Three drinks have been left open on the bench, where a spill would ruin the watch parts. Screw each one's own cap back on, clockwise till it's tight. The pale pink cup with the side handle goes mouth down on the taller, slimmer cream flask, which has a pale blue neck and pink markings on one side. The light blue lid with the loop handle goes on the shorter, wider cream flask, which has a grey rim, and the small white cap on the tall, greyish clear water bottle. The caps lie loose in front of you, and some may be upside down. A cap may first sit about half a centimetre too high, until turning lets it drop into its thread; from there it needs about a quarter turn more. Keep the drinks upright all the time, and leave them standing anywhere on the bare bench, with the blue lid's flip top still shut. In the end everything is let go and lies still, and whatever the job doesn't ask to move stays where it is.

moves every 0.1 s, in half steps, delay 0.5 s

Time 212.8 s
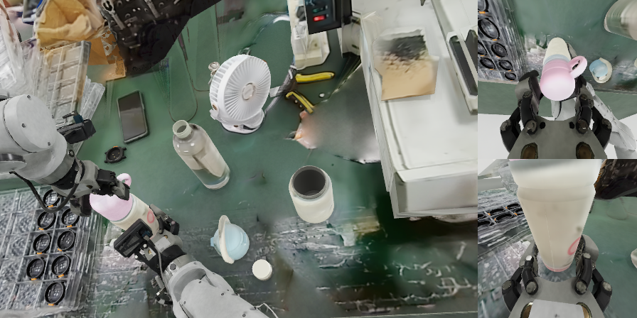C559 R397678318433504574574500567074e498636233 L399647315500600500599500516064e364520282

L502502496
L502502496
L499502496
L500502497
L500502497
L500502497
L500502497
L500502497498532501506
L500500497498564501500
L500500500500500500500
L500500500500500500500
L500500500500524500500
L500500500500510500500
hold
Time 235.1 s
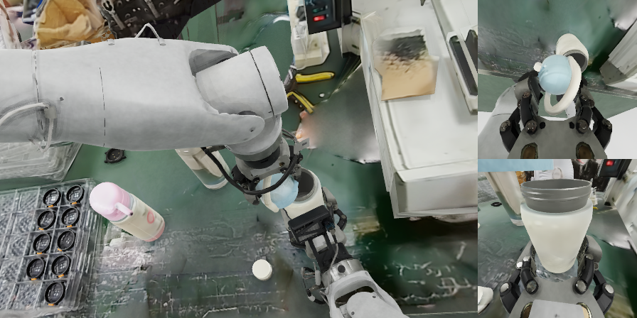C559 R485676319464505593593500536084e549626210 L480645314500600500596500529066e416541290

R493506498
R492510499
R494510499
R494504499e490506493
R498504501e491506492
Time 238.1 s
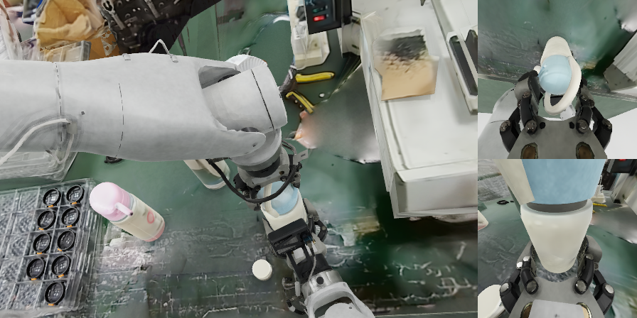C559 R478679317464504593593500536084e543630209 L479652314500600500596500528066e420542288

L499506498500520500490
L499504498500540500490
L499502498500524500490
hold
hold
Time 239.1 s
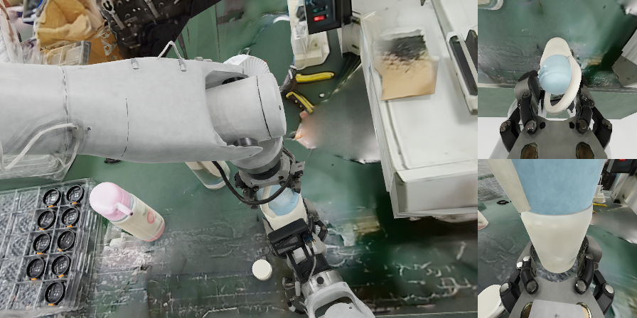C559 R478679317464504593593500536084e543630209 L479654314500600501599500512066e421542288

L498500501500560500500e485512514
L499500498497558500500
L499500498498560501500
L498500501500560500500e492510509
L498500501500560500500e482514516
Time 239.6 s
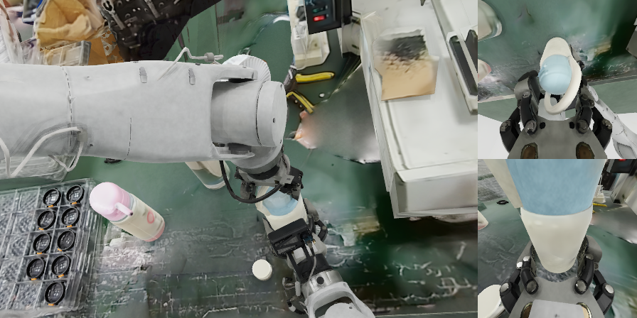C559 R478679317464504593593500536084e544630209 L479654314500600501593501462066e422542287

L499500498497558500500
L500500500498558501500
L500502500500560500500e489514511
L500502500501562502500e482518516
L499502498497558500500
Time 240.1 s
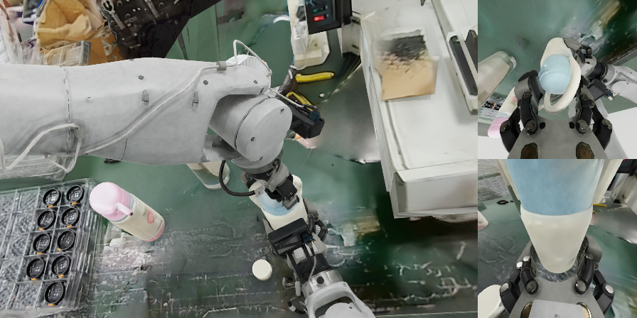C559 R478679317464504593593500536084e544630209 L479654314500600501562501421066e420543288

L499504498498532501500
L497504500500508500500
L497504500
L496504498
L496504501
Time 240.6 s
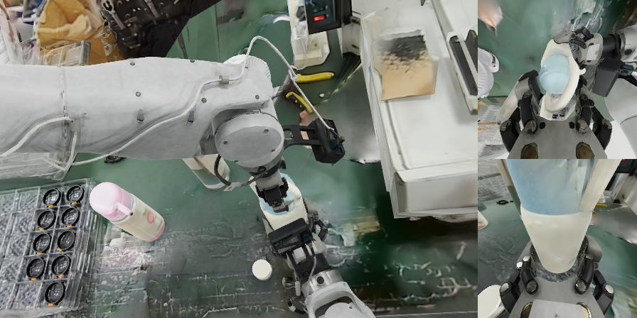C559 R478679317464504593593500536084e544630209 L479653314500600501509501400065e418545290

L496504501
L496504501
L496504501
L496504501
L496504501
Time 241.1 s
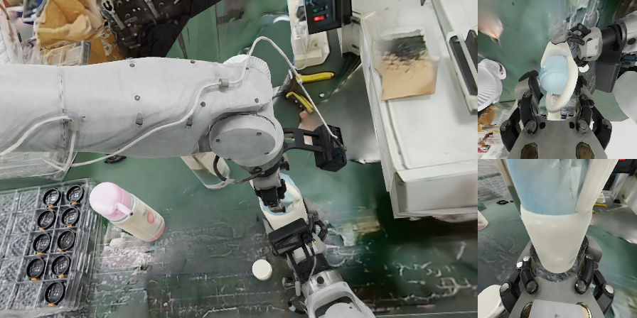C559 R478679317464504593593500536084e544630209 L479653314501600501506501400065e418545291

L496504501
L496504501
L496504501
L497504500500524503500
L497504500500550503500
L494504502501532502500e492510506
L490504503501508502500e489512509
L488506501
L490506503
L490506503
L490506503
L490506503
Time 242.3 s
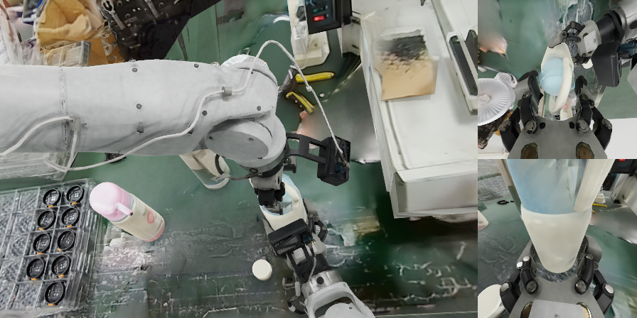C559 R478679316464504593593500536084e544630209 L480653314502600500484501401066e418546291

L490506503
L490506503
L490506503
L490506503
L488506501
L490506503
R500500500500500500527 L490502503501500504515
R500500500500500500527 L490498503501500504515
R505500486500500500522 L493500500500500503526
R508500471500500500506 L500498500500500500518e487514510
R515498451 L500468500500498500510e477498510
R520494437 L504440495
R515496448 L507444500
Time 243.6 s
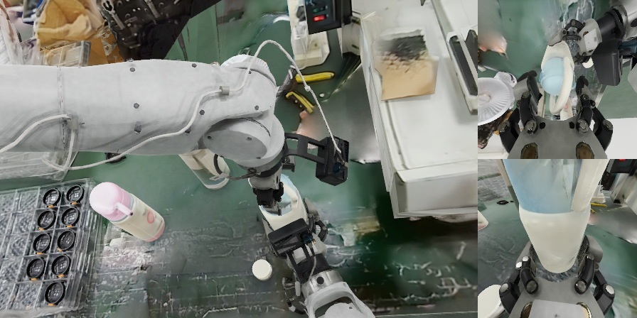C559 R478679317464504593593500536104e544629208 L479653314500600501484501401078e416546291

R512486450 L506442501
R515472443 L502434493e474478502
R516470435 L503424498e471476502
R514462439 L500454467499500498487
R511454441 L494484439499502498487
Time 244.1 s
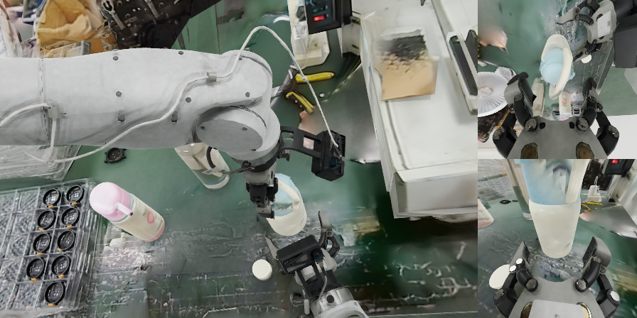C559 R482678307464504593593500536109e549625202 L478645314500600501485501401095e413544292

R509448446 L488500426497504500491
R507450444 L487504430498502501485
R509448446 L485510431498502501486e485502507
R509450446 L485514431498502501492e484510509
R509450446498498501495 L483534442497500500492
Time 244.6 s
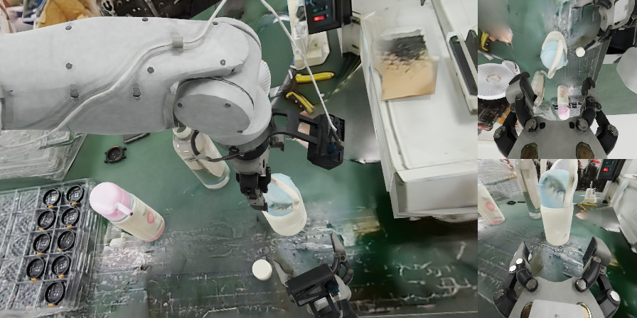C559 R487668293464504593593500536109e557616195 L477634307499600500485500401084e408538292

R507450444e529440485 L482552456499500498493
R507448444e526438491 L476560463499500498495
R507452447 L477564477
R506458452 L478568491500498500500
R508460454 L479572499e495550516
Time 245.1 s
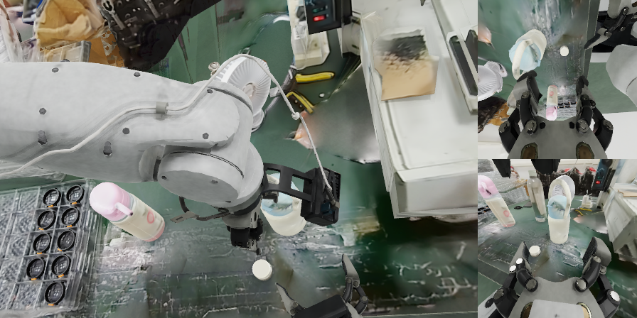C559 R490655281464504593593500536108e566602192 L473638291498600500483499401068e405538293

R503476470 L488544497e494538512
R496494485 L490544497
R496500495 L491554504502498499500
R498500497 L488560501
R498500497 L492548499
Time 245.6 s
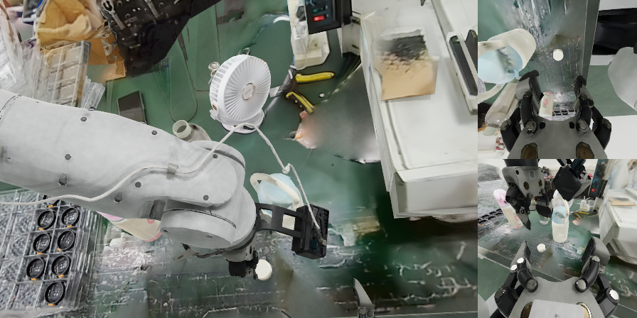C559 R493643269464503593593500536105e572590192 L468655287499600501484501401063e405544295

R498500497 L497536502e496532505
R498500497 L500530503e496530505
L502526499
L503520500
L501518502
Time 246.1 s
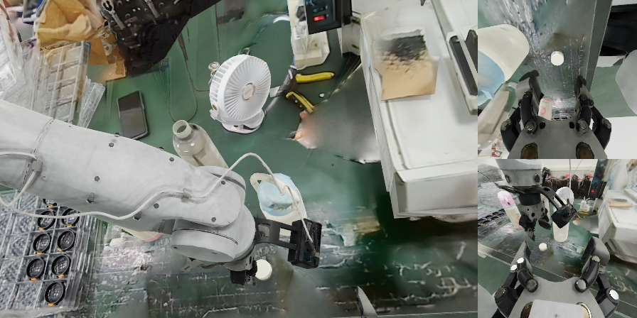C559 R493642268464504593593501536105e573587193 L465667287499600500484500401063e406553297

L502516503
L501516502500498497500
L503514500
L500512500
L501506502
